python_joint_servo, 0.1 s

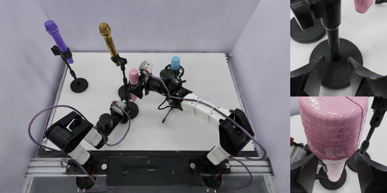R joints 39 92 66 16 -28 -3, 325 71 256, 36 92 -14, 93 -37 -2, 64. L joints -35 93 8 75 -5 -2, 293 120 62, 85 -49 -19, -49 -87 1, 43. Camera -162 14 960, 51 0 -86, 0 -100 0
right.servo_j([0.687, 1.605, 1.146, 0.285, -0.497, -0.051])
right.gripper.move(0.064)
left.servo_j([-0.605, 1.625, 0.131, 1.300, -0.086, -0.030])
left.gripper.move(0.043)

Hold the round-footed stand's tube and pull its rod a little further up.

right.servo_j([0.699, 1.603, 1.149, 0.319, -0.478, -0.037])
left.servo_j([-0.596, 1.705, 0.186, 1.392, -0.079, -0.016])
left.gripper.move(0.042)
